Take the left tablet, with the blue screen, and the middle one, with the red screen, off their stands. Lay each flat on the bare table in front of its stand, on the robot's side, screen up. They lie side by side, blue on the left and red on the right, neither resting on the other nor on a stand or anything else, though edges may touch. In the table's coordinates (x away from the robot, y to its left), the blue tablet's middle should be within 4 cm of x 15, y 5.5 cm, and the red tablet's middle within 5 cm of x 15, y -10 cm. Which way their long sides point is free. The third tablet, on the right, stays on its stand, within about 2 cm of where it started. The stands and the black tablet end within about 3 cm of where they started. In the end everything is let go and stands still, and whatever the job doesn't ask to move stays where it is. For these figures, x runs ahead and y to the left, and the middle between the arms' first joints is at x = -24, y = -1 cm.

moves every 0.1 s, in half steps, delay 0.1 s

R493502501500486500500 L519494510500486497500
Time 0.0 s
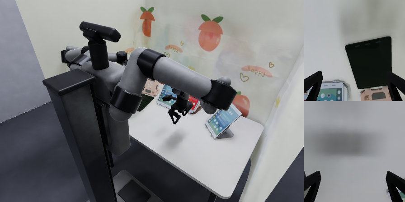C535 R538659432496600498563504578089e549571357 L472655490502600503426500567089e387591485

R484504500500472500500 L539490522499472496500
R473506496499458498500 L564482533499454493500
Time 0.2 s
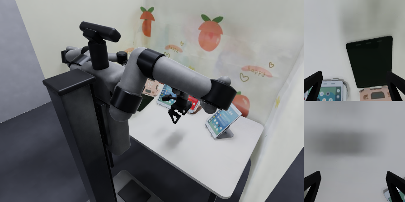C535 R537659433496600499555503584089e548570357 L476655492504600503420501560089e389593485

R470506499500450497500 L578478537499444493500e540512516
R469508497500446497500e489470506 L586476538500442490500e548506520
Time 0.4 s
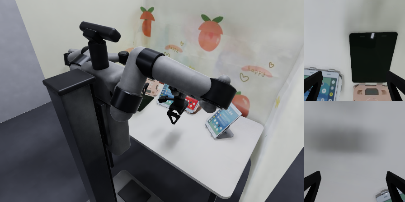C535 R533659434498600499539501592089e548568356 L483654495505600502409504542089e392595486

R470508499500444497500e492470512 L586472551504444489500
R479506509503444495500 L590470552504442489500
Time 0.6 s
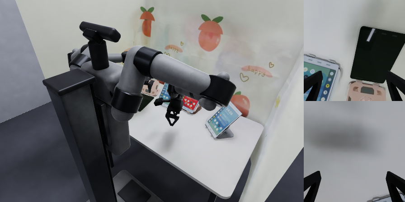C535 R529661431497600497520503598089e547566357 L491651500508600504403507523089e397597488

R476504518503444495500 L587480542501442492500
R470514504499446496500 L588484537500444490500e574510517
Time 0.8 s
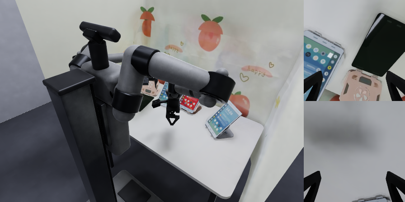C535 R527660435501600501500499600089e547565358 L499649505509599506400509502089e403601489

R470516504499444498500 L589480541500444490500e578492519
R472514507500444497500e503492529 L589474548504444489500
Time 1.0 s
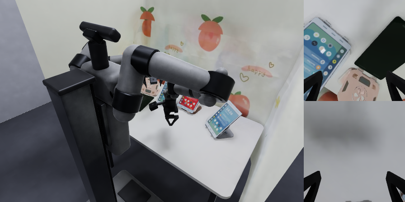C535 R525661435501600501485499599089e547565359 L505650507509599506401510486089e409602490

R475516508499444496500e502492534 L593472550503442487500
R474514516502444496500 L591484534500444490500e599494504
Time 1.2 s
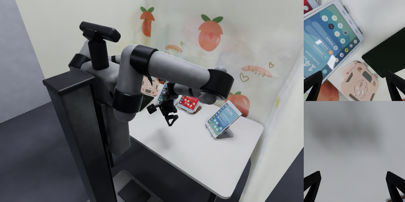C535 R521664435502600499461501592089e547565362 L516646514513599511409516461089e420603491

R474512522505444496500 L589490535498444491500e605478501
R473516517503446497500 L590478540502448490500
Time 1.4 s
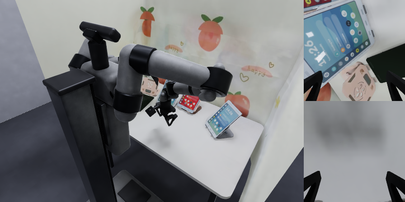C535 R519664437504600502444500583089e548565366 L523648517511599511419515443089e430602491

R476516515502448499500 L590472542505448488500
R482514510502464499500 L565484522502464493500
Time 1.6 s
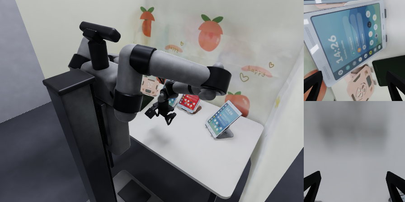C535 R516666439504600503429501571089e548566369 L531645522512598515432519429089e439601490

R488510507502478499500 L545490510501478494500e555466491
R494506502500488500500 L521492506502488496500e526468500
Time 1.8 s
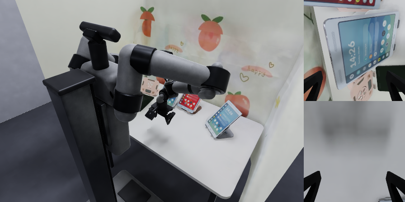C535 R515666440504600504425500566089e549566370 L535645523512598515437520425089e445600489

R497506500 L508492506
L501496504
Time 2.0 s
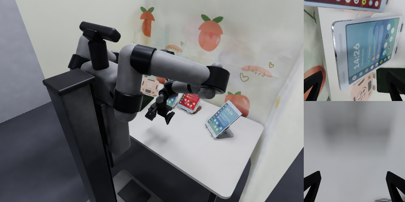C535 R515667440504600504422501563089e549567371 L536645523512598516440521423089e447597489

hold
hold
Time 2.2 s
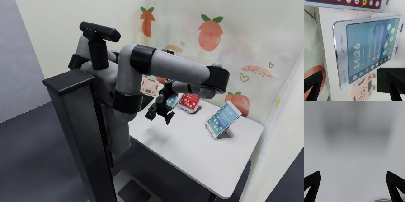C535 R515667440504600504422501563089e549567372 L536645524513598517440521422089e447597489

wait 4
R494502502 L503522503498500501500
R488502507 L505546506
R474506516 L504572507495500504500
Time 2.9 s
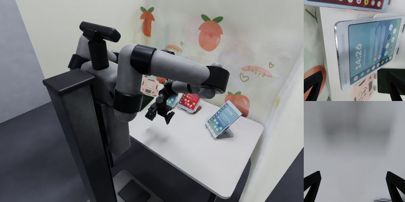C535 R513667441504600504422500562089e549567373 L537648525513598517441521422089e448598488

R465508524 L504586507495500504500e520518486
R459510526 L505570506e519510489
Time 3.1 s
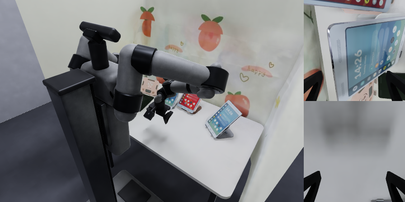C535 R510668443504600505421500562089e549569375 L537656526512598516442520421089e449600487

R456510526498500501500 L504552499495502504500
R456512529 L501522489
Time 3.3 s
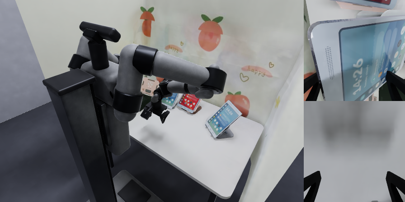C535 R507669444504600504421500562089e550571378 L537661527510598515442518421089e450601487

R456510531500500500500 L496508480
R457512530 L485484476494500502487
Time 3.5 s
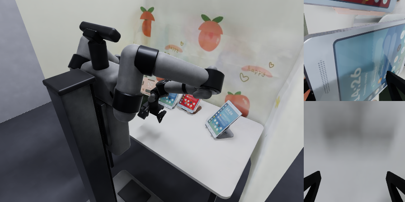C535 R502670448503600505421500561089e550575383 L538662525511598515441518422089e451601486

R456514529499498498500 L475472474488500507487
R460518530 L471464475488500510479
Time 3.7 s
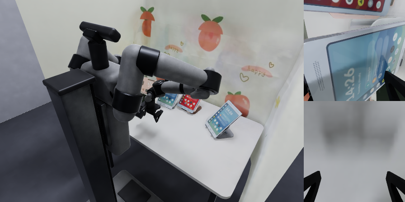C535 R497672450504600504420500560089e549578388 L536660522509599511441514421076e449600487

R460520530 L474462475489500509487
R463524528 L474466469488500510478e490446513
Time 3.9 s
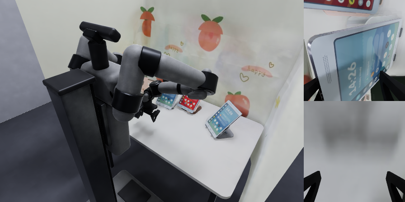C535 R494674452504600504420501560089e549581391 L535656520507599509440511421066e448598488

R465528527 L472472469486500511487e492440512
R469532523500500500500 L473472470488500510478
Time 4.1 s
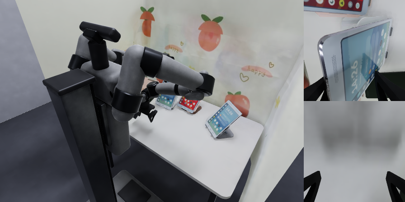C535 R490677456504600504420500560089e547585396 L532653516503600503439505421048e447592489

R473534517 L470476476488500510487
R482532513 L466484468486500511478
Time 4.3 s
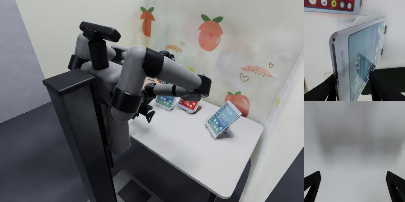C535 R488680458503600505420500560089e546589399 L530650514501600500440500420034e447589490

R486530509500500500500 L468490464486500511487e491454502
R493528504 L473494470489500509486e496454501
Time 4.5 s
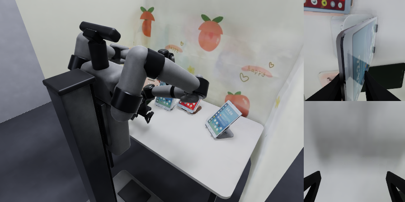C535 R486683459504600505420500559089e545591400 L527649509496600494439493421020e446586490

R496524501 L483490488495500507495
R496514501 L490490503500498503482
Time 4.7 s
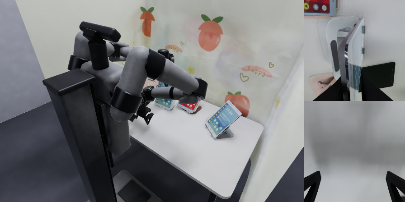C535 R486686459504600504420501559089e544593401 L526648508495600493439491421015e446583490

R496510498 L493498501498498501485
R497504500 L494492502498500501491e500468497
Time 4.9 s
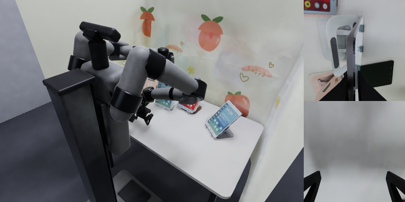C535 R486686459504600504419500559089e544594401 L525647507494599491440489421008e446581490

L495482507500500500492e502458496
L492472499501500502493
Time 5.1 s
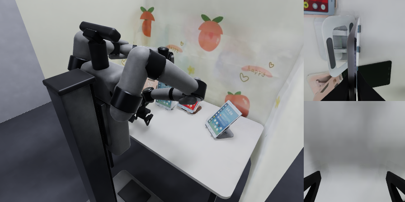C535 R486687459504600504419500559089e544594401 L524647506493599490440488421007e446578490

L488464492501500502493
L470476470492500506493
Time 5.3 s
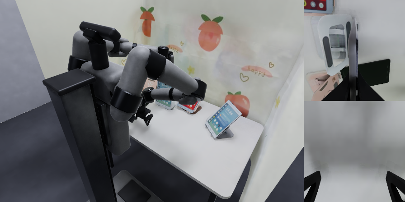C535 R486687459504600504419500559089e544594401 L523644506493599491440489421007e445576490

L454494445482500513493e483464498
L439516433476500518493e482470497
